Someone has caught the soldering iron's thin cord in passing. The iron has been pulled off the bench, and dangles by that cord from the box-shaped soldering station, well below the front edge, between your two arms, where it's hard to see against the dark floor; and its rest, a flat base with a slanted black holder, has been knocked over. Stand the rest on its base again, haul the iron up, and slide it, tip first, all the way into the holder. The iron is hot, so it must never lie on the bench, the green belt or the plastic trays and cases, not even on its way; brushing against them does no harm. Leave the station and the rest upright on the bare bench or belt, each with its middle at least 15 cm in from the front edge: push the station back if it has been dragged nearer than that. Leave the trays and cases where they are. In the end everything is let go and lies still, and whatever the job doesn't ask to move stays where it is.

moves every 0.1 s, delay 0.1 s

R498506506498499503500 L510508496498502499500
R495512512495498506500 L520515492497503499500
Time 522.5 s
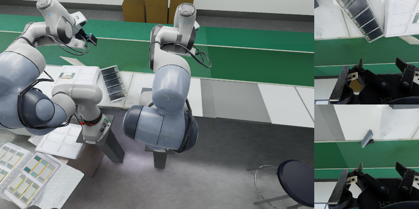C555 R534639447506587550401499512088e505599299 L393639463507587550401500514088e390599311

R493519520492498509500 L531523487495505498500
R491523528490498511500 L539527484494506497500
R492522534489499511500 L541527481493507496500
R494522537489500510500 L541527480493507496500
R496522538488502509500 L541526479492506496493
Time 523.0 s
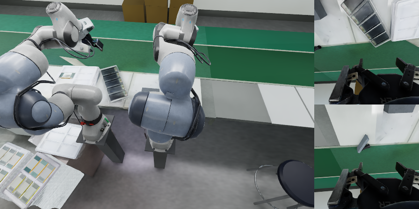C555 R531647451497591541401492511088e509591307 L403648459511590543402502521088e387599312

R497522538488503507500 L541525478492506496493
R498522537488505506494 L541524478491506496486
R498522537489507505494 L541524478491506496492
R497523536489508503491 L540524477491507496485
R497523536489509502500 L540525477490507497492
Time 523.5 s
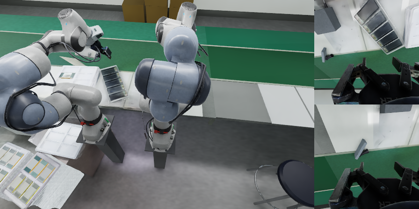C555 R531657461493596528402488516082e513579327 L417657452518593533405508529073e381599313

R495524535489509501494 L540525477490507497485
R495524535490510500500 L540524476489506498493
R494525534490510498493 L540524475489506498486
R494526533490511497500 L539523475489506498493
R495527532491511496493 L539523474489507499485
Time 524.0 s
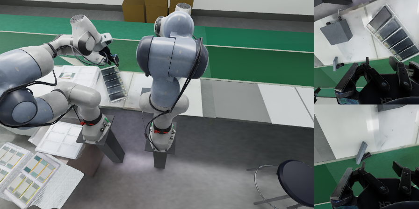C555 R529667471495599515404491528074e513573346 L430666444523595520408514537055e376596318

R498528531491512494500 L538522473489507499493
R501529530491513493494 L538522471489506499486
R502530529492513491500 L538522470489506499493
R503531528493514490494 L537522470489506499486
R504531527494515489500 L536522470490506500492
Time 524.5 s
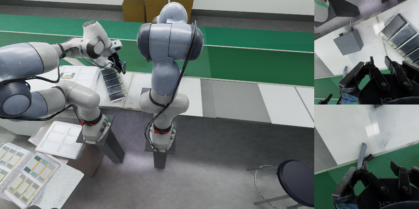C555 R527679479503600504409501542066e512572364 L443674435525597506412520543036e373590325

R505531525495516488494 L535522470490506500486e504483524
R506531525496517487500 L535522470491505500493e506483524
R507531524498517486494 L534522470491505500486
R507531523499517486500 L534522471492505500492
R507529522501517485493 L534522470492504500485
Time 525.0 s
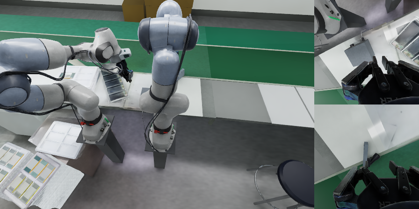C555 R528692485518598496421517559058e511574380 L455682423524597493416525548018e374585333

R506528521502516485500 L534523470493504500492
R506526520503516484494 L533524469493503500485
R505525519504515484500 L532524469494503500493
R506525518505515484494 L531526470494502500493
R507524517506515483500 L530527470495501500500
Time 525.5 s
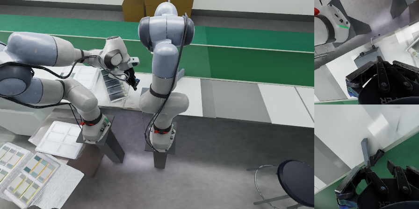C555 R529703490535593492439529573050e510579393 L466691411523596483419529551000e376580342

R508523515507514483500 L529530471496500500500
R509523514507514482500 L528532472497499500500
R510522512507513482500 L527535474
R510521512507513481500 L526537476499497500500e535488527
R510520511507512481500 L524540479502495500500e540490527
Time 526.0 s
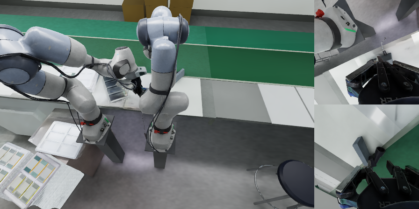C555 R531713493551586493458532585047e507584402 L476701401523595479420531551000e383575352

R510519511508511481500 L523542483504494501500
R509515510507509483500 L519543489507493500500
R508512509506507485500 L516542493508491500500
R507505508505505489500 L510532496506493500500
R506499508503503492500 L506529499507493501500
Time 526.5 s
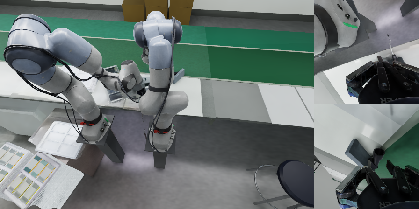C555 R533721494565576493474531591047e502590411 L483715397525596488417528548000e397572362

R506495507502501495500 L505524503507492500500
R506493506502501496500 L506519504507493499500
R505494505501501496500 L505517503507493499500
R505494504501501496500 L504515504507494500500
R503496503 L504513504507494500500
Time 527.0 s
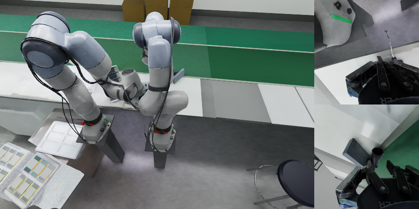C555 R534721495567574493477530592047e501592412 L484723398525597499413523544000e408573369

R501498502 L503511503506495500500
L503509503506496499500
L502508504506496499500
L501508505507496499500
L501507503506496499500
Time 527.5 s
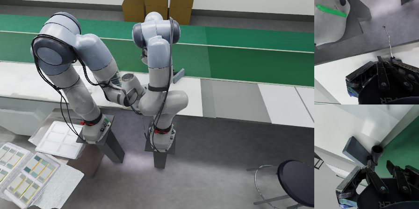C555 R534720496569572493478530593047e500592413 L483727401525597509411519541000e415574373

L502505501504497500500
L502503499502497500500
L503501499
L503500501
L503499502
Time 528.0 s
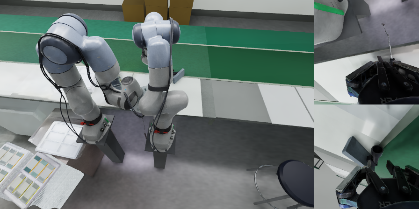C555 R534720496569572493478530593047e500592413 L483728401525596513410518539000e420575375

L502500502
hold
hold
hold
hold
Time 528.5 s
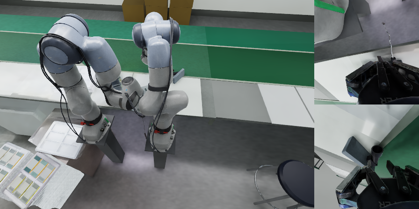C555 R534720496569572493478530593047e500592413 L484728401525596514410518539000e421576374

hold
hold
hold
R505505499 L500499504
R509510499500499501500 L501499509
R515516498 L502499515
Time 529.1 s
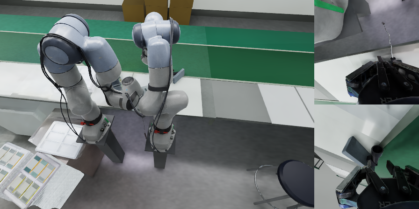C555 R534720496569572493478530593047e500593413 L484728402525596514410518539000e421576375

R518522497 L503500519
R519525497 L503501521
R518526496502499503500 L504502522
R515523497502499503500 L504502525
R512520497502499503500 L505501529
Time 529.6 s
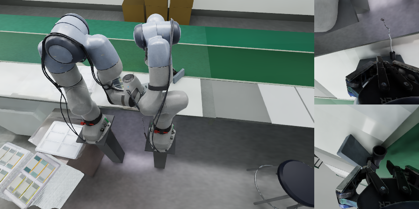C555 R541726496570571493478531592047e501595415 L484728408525596515409517538000e421576377

R508515497 L506501532
R505511497 L505501535
R502508497 L505501536
R501507498 L505500537
R500506498 L505500537
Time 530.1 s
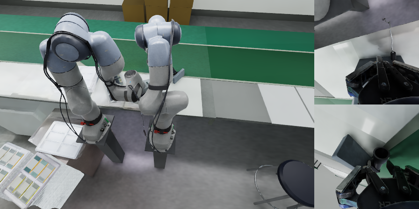C555 R543729495570571494477531592047e502596417 L485728416524596514409517539000e422576380

R500506498 L504500536
R501505497 L504500533
R501504497 L504499533
R501501498 L504499530
R500500500 L504499527
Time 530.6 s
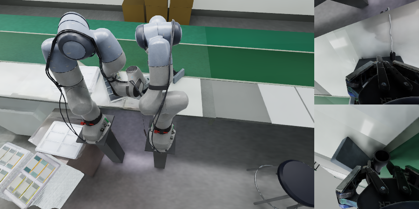C555 R544730495568573495476529593047e503596417 L486729425524596514409517538000e423577383

R499498501500500500460 L503499519
R499498501500500500460 L502499514
R499498501500500500460 L502499509
R499498501500500500468 L502499509
R499498500500500499474 L502499509
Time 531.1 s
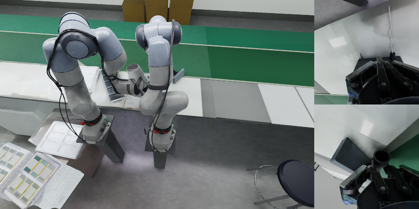C555 R544731495568573495476529593027e503596417 L486729429524596514409517538000e424578384

R499498500500500499474 L502499509
R499498500500500499474 L502499509
R499498500 L502499509
R499498500 L502499509
R499498500 L502499509
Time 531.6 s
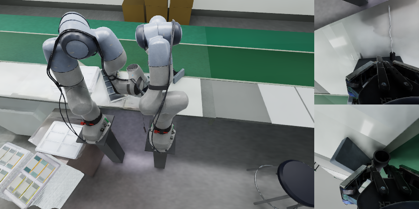C555 R544731495568573495476529593027e503596417 L486729429524596514409517538000e424578384

R499498500 L502499509
R499498500 L500496497498502500500
L499494485497502499500
L497492471495503499500
L494490457493503499500
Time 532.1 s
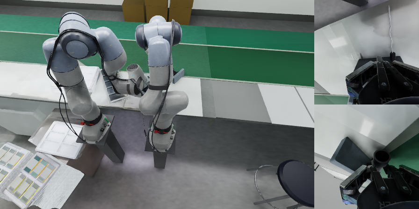C555 R543731495568573495476529593026e503596417 L487729428524596514409518538000e423577384

L490489448491503500500
R502499500 L486488444490502501500
R502499500 L483488443489501502500
R502499500 L481490443489502503500
R502499500 L478493445488502505500
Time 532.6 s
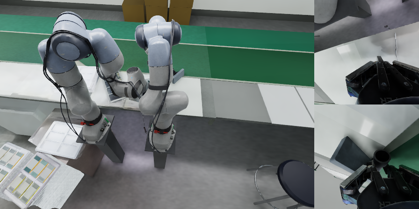C555 R543730495569573495476529593026e502596417 L487729412524597503410521539000e420576380

R502499500 L477496447488502506500
L474499449489501508500
L472501451489501509500
L469505453490501512500
L466508456491501513500
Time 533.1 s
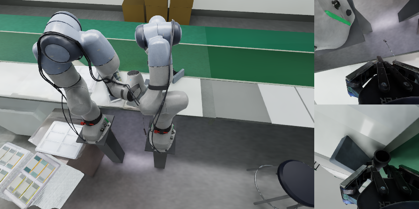C555 R543730495569572495476529593025e502596417 L482731394516598488409520537000e416574376

L463513463494500515500
L460518468496499516500
L459526474498499516500
L459532478499499516500
L460537480501499516500
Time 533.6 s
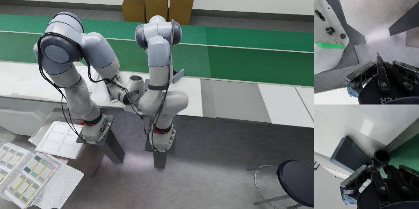C555 R544730495569572495477529593025e502596417 L472737382501598480407508536000e419575376

L462540483503498515500
L463541483505498513500
L463540484507498512500
L463537484508498511500
L463534484510498511500
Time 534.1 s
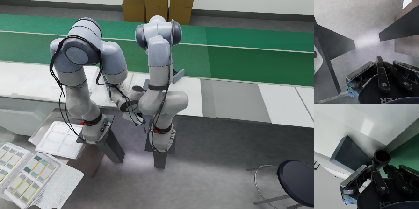C555 R544730495569572495477529593025e502596417 L461750376486598484406492533000e433581379

L465529486511498510515
L468525488513498508515
L473523491514498507528
L477522493515498505516
L482524497517498504528
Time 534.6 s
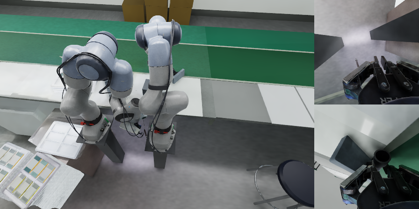C555 R544730495569572495477529593025e502596417 L451761371476597498407478528022e446590367

L485527501518498502516
L488534506520497500528
L490541510522497498516
L494546515522497496528
L497549518522498494516
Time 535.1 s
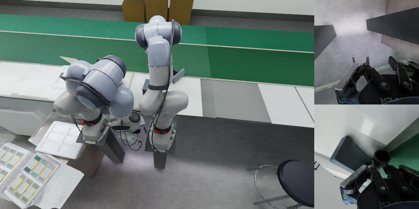C555 R544730495569572495476529593025e502596417 L448770372476595519406472521058e452603343

L502550521520499493529
L505549522518499492517
L510546523515499491514
L514544522513499490500
L518541521511499490500
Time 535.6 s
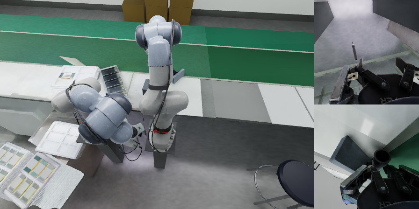C555 R544730495569572495476529593025e502596417 L451787378487590541404478516088e452628320

L521539519510499490500
L524536518508500490500
L524534516507501490500
L515525512505500493500
L511522511504500493500
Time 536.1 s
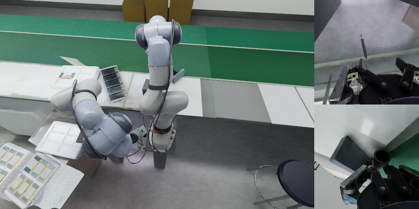C555 R544730495569572495476529593025e502596417 L462800385500586551402489517088e450648312

L509518510504501493500
L508516509503501494500
L505514509503500495500
L503513508503500495500
L501511507502500496500
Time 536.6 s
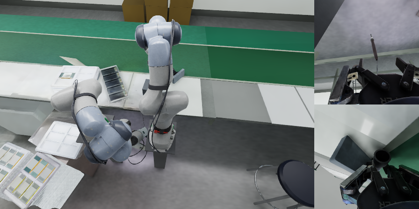C555 R544730495569572495476529593025e502596417 L469806388509583555402496522088e448660310

L499509506502500496500
L497508506502499496500
L496507507501499497500
L496507506501499497500
L495506506
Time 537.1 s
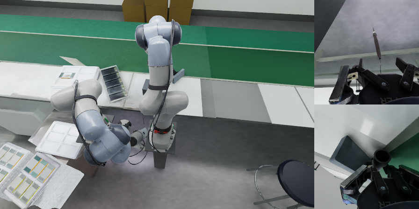C555 R544730495569572495476529593025e502596417 L472809389515581556403501525088e445666309

L493505505
L491503503500497499500e495505497
L490502502500497499500e495502497
L489501502
L488501501
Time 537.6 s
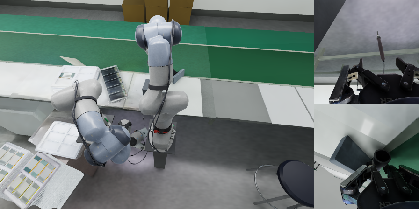C555 R544730495569572495476529593025e502596417 L474810390518581557403503526088e445668309

L489501502
L490500501
L491499500
L493498500
L495498499
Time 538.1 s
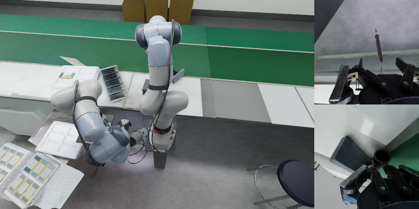C555 R544730495569572495476529593025e502596417 L472811391517580557403504524088e444670309

L497498498
L499498498
L500498497
L501497497
L501497497
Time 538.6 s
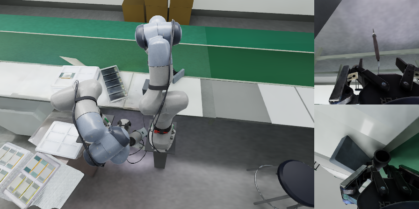C555 R544730495569572495476529593025e502596417 L471811391517580557403503524088e444669309

L501497498
L500498498
hold
hold
hold
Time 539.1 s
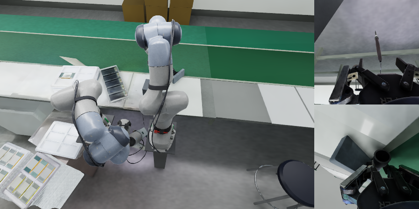C555 R544730495569572495476529593025e502596417 L471810390517581557403503524088e444669308

hold
hold
hold
hold
hold
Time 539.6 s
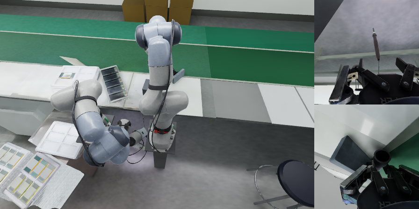C555 R544730495569572495476529593025e502596417 L471810390517581557403503524088e444668308

hold
hold
hold
hold
hold
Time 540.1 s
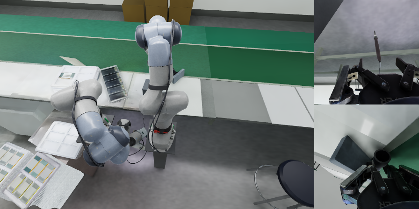C555 R544730495569572495476529593025e502596417 L471810390517581557403503524088e444668308

hold
hold
hold
hold
hold
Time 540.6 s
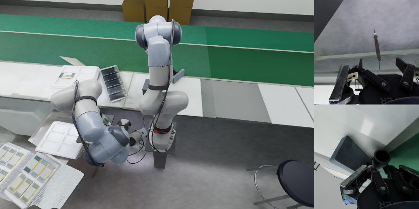C555 R544730495569572495476529593025e502596417 L471810390516581557403503524088e444668308

hold
hold
hold
hold
hold
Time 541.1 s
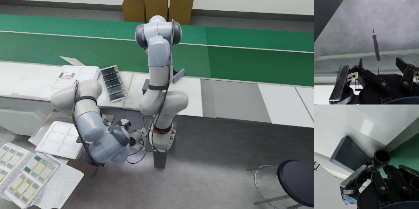C555 R544730495569572495476529593025e502596417 L471810390516581557403503524088e444668308

hold
hold
hold
hold
hold
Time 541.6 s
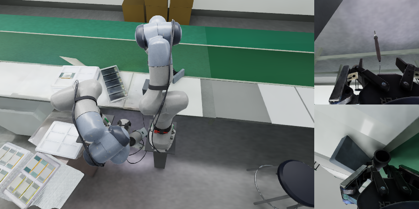C555 R544730495569572495476529593025e502596417 L471810391516581557403503524088e444668308

hold
hold
hold
hold
hold
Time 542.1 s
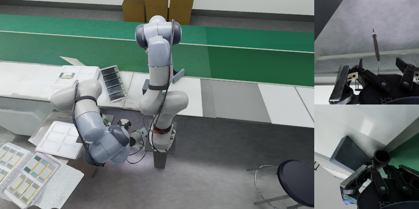C555 R543730495569573495476529593025e503596417 L471810391516581557403503524088e444669309

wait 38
R502495499500501503490 L500506505500500500482
R503491498500502506490 L500511510500500500482
R504486497500503509490 L499519517501499501483
R503484495501504512490 L499526522
R501483493501504513490 L501530523
